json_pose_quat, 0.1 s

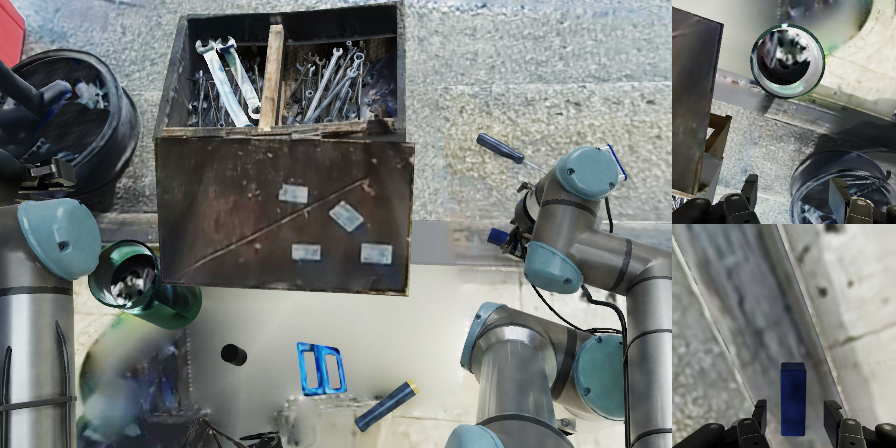R 285 -304 62, 11 13 -99, -74 67 0, 50. L 463 376 408, 34 -2 -94, 7 100 0, 61. Camera 4 -7 1064, 38 1 -93, -28 -95 -13
{"right": {"position": [0.285, -0.304, 0.062], "rotation": [0.078, -0.406, 0.910, 0.037], "gripper": 0.050}, "left": {"position": [0.463, 0.376, 0.408], "rotation": [0.173, 0.036, 0.984, -0.004], "gripper": 0.061}}

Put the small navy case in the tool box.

{"right": {"position": [0.288, -0.302, 0.044], "rotation": [0.078, -0.404, 0.911, 0.036]}, "left": {"rotation": [0.174, 0.037, 0.984, -0.004], "gripper": 0.062}}
